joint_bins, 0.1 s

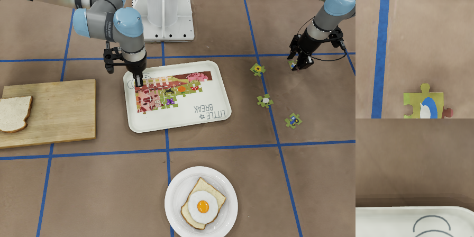R joints 20 -58 98 -88 103 160, 332 -104 17, 0 -1 -100, -99 -10 0, 0. L joints -29 -70 -109 -133 -109 -165, 266 529 19, 0 0 -100, 100 7 0, 54. Camera 852 -40 828, -41 8 -91, 8 100 5

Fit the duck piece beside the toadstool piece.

128 128 128 128 128 128 0 128 128 128 128 128 128 161
